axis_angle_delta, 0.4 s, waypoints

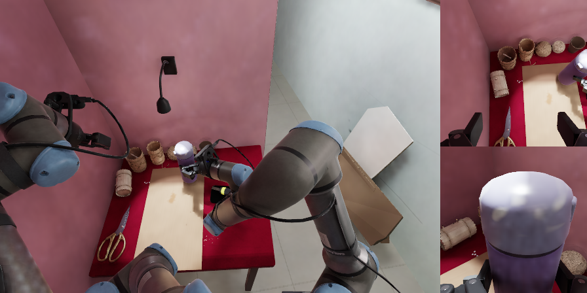R 533 137 159, 54 75 -38, 81 -59 0, 72. L 372 363 434, 49 2 -87, 1 -100 -2, 88. Camera -88 -32 937, 67 3 -74, 1 -100 -3

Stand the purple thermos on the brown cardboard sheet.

right position: -2.9 6.4 -2.5; rotation: -0.05 -0.08 1.00 3.9; gripper: 3.2
